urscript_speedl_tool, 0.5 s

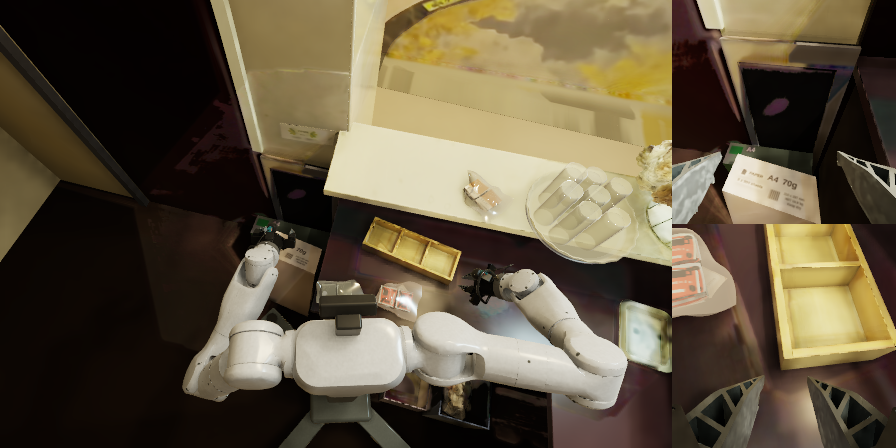R 426 1189 402, -44 81 38, 55 -8 83, 30. L -189 1145 569, 7 61 79, 99 2 -11, 83. Camera 1279, 0 89 46, 100 0 0

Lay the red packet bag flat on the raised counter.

speedl(in_tool([0.018, -0.263, 0.076, 0.37, 0.31, -0.24]), a=5) # right
rq_move(162) # right
speedl(in_tool([0.000, 0.000, 0.000, 0.00, 0.00, 0.00]), a=5) # left
rq_move(0) # left
